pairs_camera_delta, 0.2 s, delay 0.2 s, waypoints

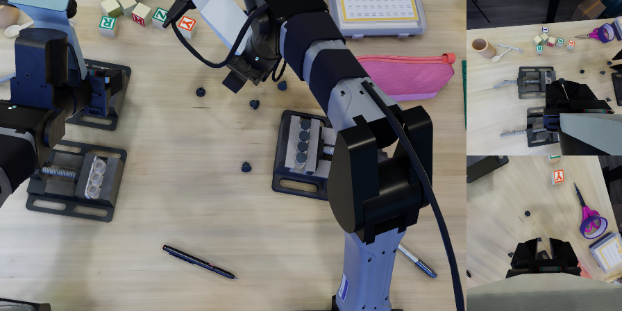R 19 -152 876, -22 11 97, 56 -80 22, 36. L -215 -139 815, 18 -40 90, 98 18 -11, 15. Camera 859, 7 -33 -94

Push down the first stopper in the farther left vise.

R: position x=+14 y=+27 z=+37 rotation rx=-9.0 ry=+6.6 rz=-2.6 grip=+1 | L: position x=-20 y=-10 z=+21 rotation rx=+4.0 ry=-6.3 rz=-0.9 grip=-6
